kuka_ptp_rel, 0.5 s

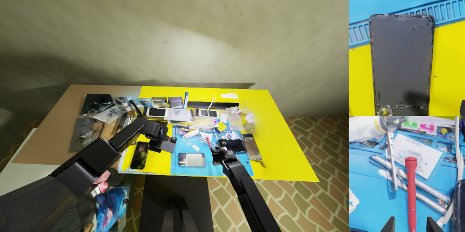R joints 29 9 2 -102 -6 6 30, 353 -210 68, 67 13 -74, 18 -98 -1, 27. L joints 17 -22 -43 86 14 -67 -65, 390 95 69, -5 -17 -98, -96 27 0, 96. Torso joints 0. Base. Camera 218 24 677, 50 0 -87, 0 -100 1

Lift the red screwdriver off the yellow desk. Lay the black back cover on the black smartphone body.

R: PTP_REL {A1 -2.28, A2 0.01, A3 0.47, A4 4.52, A5 0.54, A6 0.26, A7 -3.16}
R: GRIP(27.9)
L: PTP_REL {A1 0.00, A2 1.83, A3 -1.55, A4 -4.38, A5 -8.85, A6 1.03, A7 9.02}
L: GRIP(96.1)
SET_base({forward 0.3, left 0.0, turn_left 0.00})
